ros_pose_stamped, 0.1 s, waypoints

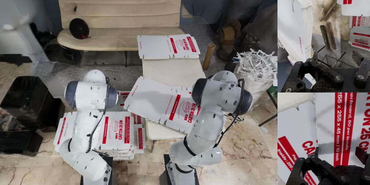R 395 -529 48, 8 13 -99, 47 87 15, 88. L 554 177 54, 29 -65 -70, 14 76 -64, 88. Camera -181 16 1152, 56 -3 -82, -4 -100 1
right_pose: {position: {x: 0.3951, y: -0.5291, z: 0.0479}, orientation: {x: 0.243, y: 0.967, z: 0.075, w: 0.021}}
right_gripper: {position: 0.0878}
left_pose: {position: {x: 0.5537, y: 0.1772, z: 0.0535}, orientation: {x: 0.015, y: 0.923, z: -0.349, w: 0.163}}
left_gripper: {position: 0.0878}

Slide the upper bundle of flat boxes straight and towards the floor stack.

right_pose: {position: {x: 0.4088, y: -0.5090, z: 0.0469}, orientation: {x: 0.235, y: 0.968, z: 0.087, w: 0.018}}
left_pose: {position: {x: 0.5545, y: 0.1778, z: 0.0533}, orientation: {x: 0.015, y: 0.923, z: -0.349, w: 0.162}}
